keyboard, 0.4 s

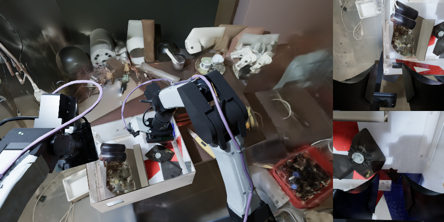R -19 762 386, -28 95 -14, -28 5 96, 45. L -231 563 223, -13 90 41, 95 0 30, 49. Camera 797, 0 83 56, 100 0 0

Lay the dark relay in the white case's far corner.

R> a8 r68 s14 k1 j2 x1
